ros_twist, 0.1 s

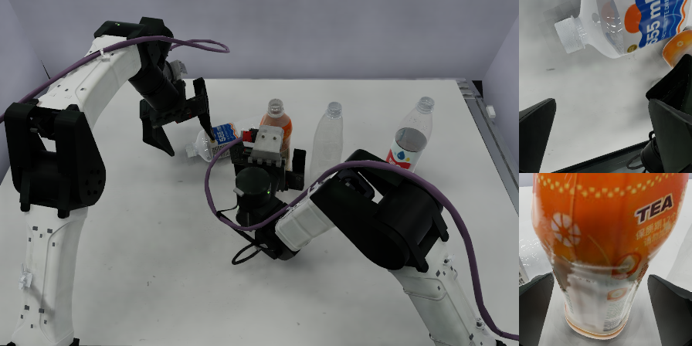R 446 -27 72, 97 -23 0, -23 -97 5, 91. L 459 150 102, 14 -33 -93, 12 -93 35, 91. Camera -115 4 709, 63 0 -78, 0 -100 0

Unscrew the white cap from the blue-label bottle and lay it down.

right_twist: {linear: {x: -0.126, y: 0.037, z: 0.053}, angular: {x: 0.07, y: 0.24, z: 0.02}}
right_gripper: {position: 0.092}
left_twist: {linear: {x: 0.027, y: 0.012, z: 0.010}, angular: {x: 0.02, y: -0.34, z: -0.58}}
left_gripper: {position: 0.092}
